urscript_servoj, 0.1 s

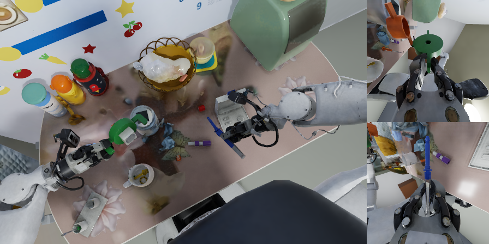R joints 83 -27 -121 -129 59 -12 20, 257 -226 165, 23 69 -69, -20 -66 -73, 13. L joints 23 -36 -8 -80 -77 -7 -64, 421 114 258, 0 -99 -11, 26 -11 96, 8. Camera 213 -20 914, 22 -14 -97, -54 -84 0
servoj([1.4548, -0.4793, -2.1122, -2.2451, 1.0344, -0.2157, 0.3493]) # right
rq_move(228) # right
servoj([0.4019, -0.6235, -0.1344, -1.3878, -1.3488, -0.1222, -1.1121]) # left
rq_move(237) # left

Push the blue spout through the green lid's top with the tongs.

servoj([1.4641, -0.4631, -2.0851, -2.2220, 1.0825, -0.2403, 0.4254]) # right
rq_move(255) # right
servoj([0.3651, -0.5975, -0.1426, -1.4384, -1.2346, -0.1853, -1.0701]) # left
rq_move(255) # left
